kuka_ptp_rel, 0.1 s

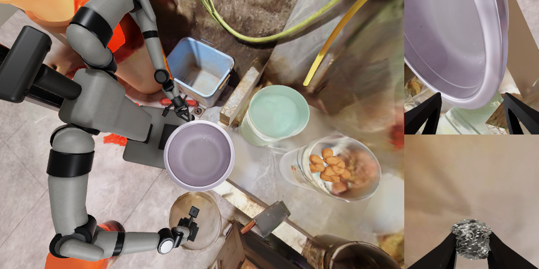R joints -32 72 -54 -82 -5 7 -51, 357 -474 241, 0 0 -100, 97 -24 0, 28. L joints -63 75 -114 -131 -56 18 -6, 254 88 354, 45 -51 -73, -32 67 -66, 62. Camera 465 -149 1063, -16 21 -97, 98 17 -12

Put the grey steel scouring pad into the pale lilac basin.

R: PTP_REL {A1 -0.01, A2 -0.03, A3 0.00, A4 0.00, A5 -0.07, A6 0.02, A7 -0.23}
R: GRIP(20.1)
L: GRIP(63.2)
